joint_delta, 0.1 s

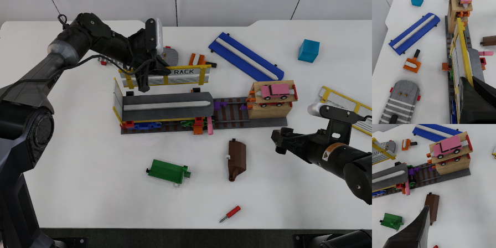R joints 15 55 -27 -3 30 29, 235 -246 203, 55 17 -82, -11 -95 -28, 99. L joints -13 124 -98 -48 62 95, 434 55 189, 5 -69 -72, -100 -6 -2, 6. Camera 11 5 845, 38 0 -92, -2 -100 -1

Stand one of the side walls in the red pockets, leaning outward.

R506426544389428437501 L511513517476502540494
